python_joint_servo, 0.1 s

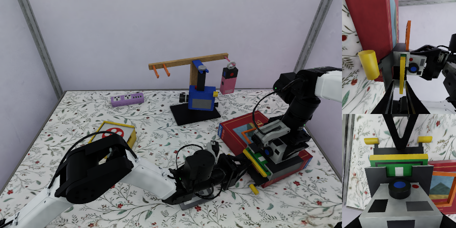R joints 12 95 77 -73 -9 -101, 277 -312 124, -4 14 -99, 92 39 2, 70. L joints -69 143 89 49 -2 -90, 243 -219 89, 39 -92 -9, 4 -8 100, 23. Camera -166 0 647, 76 2 -65, 1 -100 -1
right.servo_j([0.217, 1.654, 1.341, -1.271, -0.152, -1.755])
right.gripper.move(0.070)
left.servo_j([-1.203, 2.501, 1.551, 0.861, -0.033, -1.579])
left.gripper.move(0.023)

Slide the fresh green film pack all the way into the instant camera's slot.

right.servo_j([0.226, 1.667, 1.314, -1.245, -0.153, -1.749])
right.gripper.move(0.056)
left.servo_j([-1.201, 2.422, 1.583, 0.623, -0.019, -1.577])
left.gripper.move(0.004)
